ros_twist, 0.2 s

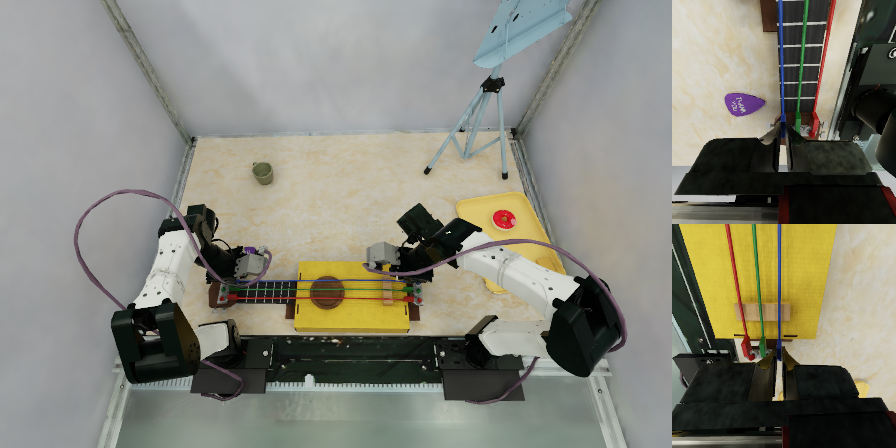R 166 -141 103, 1 40 -92, 100 -1 1, 6. L 172 306 97, -1 -35 -94, -100 3 1, 6. Camera -162 0 960, 50 4 -87, 1 -100 -4

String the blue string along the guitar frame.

right_twist: {linear: {x: 0.002, y: 0.000, z: 0.000}, angular: {x: 0.00, y: 0.00, z: 0.00}}
right_gripper: {position: 0.000}
left_twist: {linear: {x: 0.000, y: 0.000, z: 0.000}, angular: {x: 0.00, y: 0.00, z: 0.00}}
left_gripper: {position: 0.000}
